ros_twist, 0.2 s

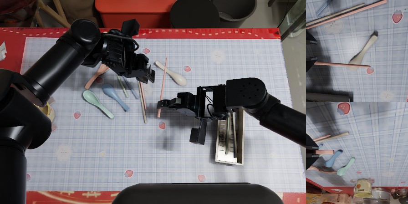R 389 3 100, 12 82 -56, 8 56 83, 6. L 474 49 136, -5 -44 -89, -8 -89 45, 21. Camera 156 33 908, 29 0 -96, 1 -100 0

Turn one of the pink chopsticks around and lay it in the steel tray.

right_twist: {linear: {x: -0.119, y: -0.225, z: -0.020}, angular: {x: -0.70, y: 0.10, z: 0.01}}
right_gripper: {position: 0.000}
left_twist: {linear: {x: -0.004, y: 0.080, z: -0.028}, angular: {x: 0.62, y: 0.02, z: 0.72}}
left_gripper: {position: 0.017}
